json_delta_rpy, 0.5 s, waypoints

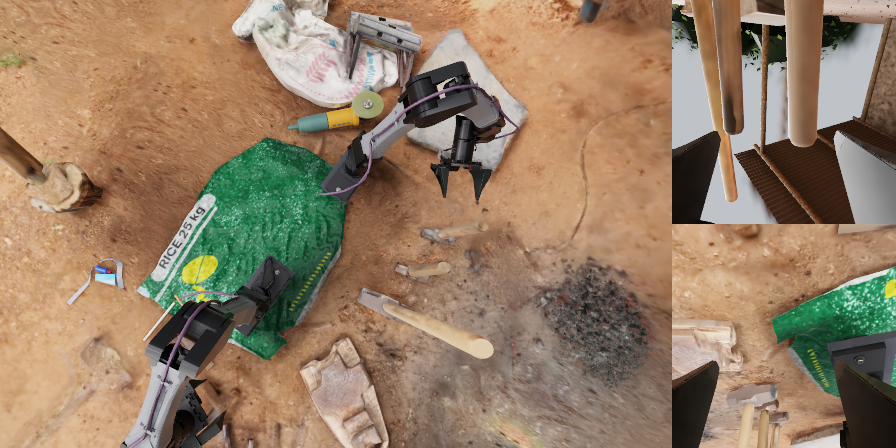R 70 -489 233, 1 3 -100, -95 31 0, 87. L 291 312 237, 46 -79 -40, 85 53 -6, 87. Camera 160 -84 1160, -10 14 -98, 81 58 0

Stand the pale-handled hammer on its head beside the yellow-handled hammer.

{"right": {"position": {"x": -0.1, "y": 0.2, "z": 0.1}}, "left": {"position": {"x": -2.6, "y": 15.7, "z": 7.8}, "rotation": {"roll": 1.8, "pitch": -2.2, "yaw": 0.8}}}
